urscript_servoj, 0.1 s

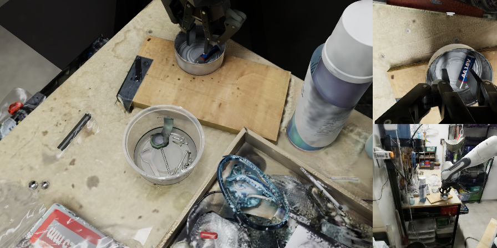R joints 9 11 -10 -120 3 132 27, 577 -9 54, 1 -1 -100, 51 86 0, 31. Camera 985 -31 552, -45 0 -89, 0 100 0
servoj([0.1582, 0.1943, -0.1788, -2.0871, 0.0488, 2.2990, 0.4766])
rq_move(167)

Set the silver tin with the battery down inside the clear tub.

servoj([0.1540, 0.2093, -0.1758, -2.0889, 0.0637, 2.3136, 0.4643])
rq_move(170)
